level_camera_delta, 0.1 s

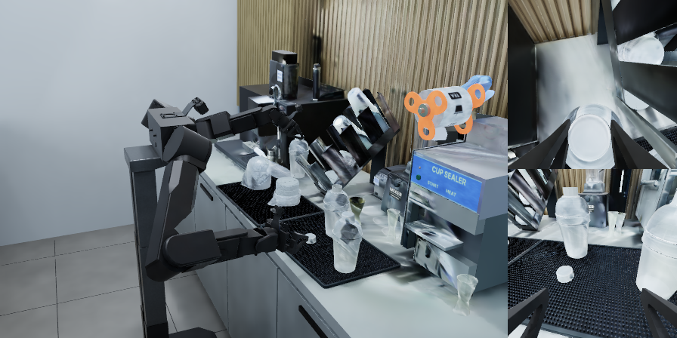R 136 739 1415, 80 14 59, 59 0 -80, 95. L 206 607 2100, 74 66 13, 18 -1 -98, 41. Base. Camera 840, 0 34 94, 100 0 0

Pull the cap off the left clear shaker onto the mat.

R500500500500500500501 L496456499501501500459 B500500500
